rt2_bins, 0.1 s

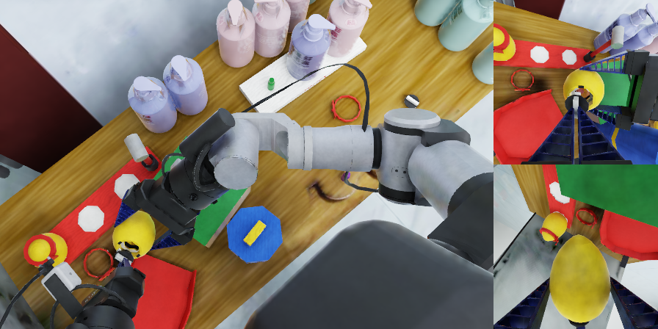R 361 105 186, 19 75 -63, -87 -17 -47, 76. L 328 148 236, 52 -36 -77, -4 -92 40, 7. Camera 173 -1 1135, 15 -14 -98, -68 -73 0

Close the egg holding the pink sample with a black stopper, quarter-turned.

0 128 128 128 128 128 128 105 130 126 125 128 128 128 255
